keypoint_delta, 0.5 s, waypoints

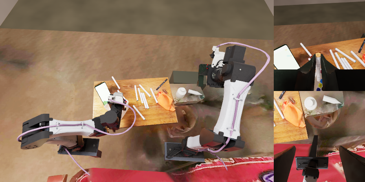R 350 634 374, 2 87 49, 100 1 -6, 87. L -84 727 364, 10 -1 99, 99 2 -10, 9. Camera 954, 1 88 47, 100 -1 0

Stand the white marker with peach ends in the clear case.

R500500500 L502519500490503500508503498
